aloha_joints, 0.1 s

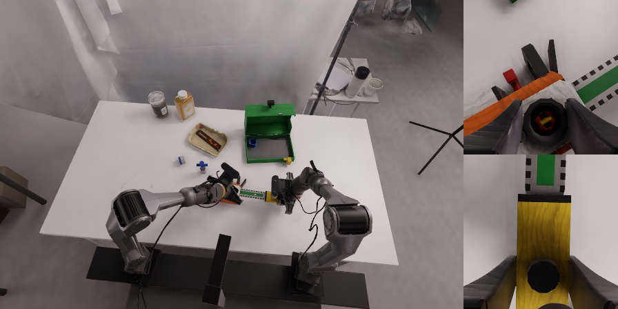R joints 22 95 -42 26 42 -99, 252 -210 59, 4 31 -95, 100 -8 2, 41. L joints -55 100 -55 36 18 -50, 273 -11 83, 46 -34 -82, -60 -80 -1, 34. Camera -150 -30 1059, 51 2 -86, 6 -100 1
[-0.966, 1.737, -0.958, 0.622, 0.315, -0.865, 0.34, 0.379, 1.656, -0.739, 0.459, 0.734, -1.729, 0.41]

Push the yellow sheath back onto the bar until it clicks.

[-0.970, 1.736, -0.958, 0.625, 0.312, -0.874, 0.00, 0.501, 1.684, -0.769, 0.467, 0.704, -1.602, 0.00]
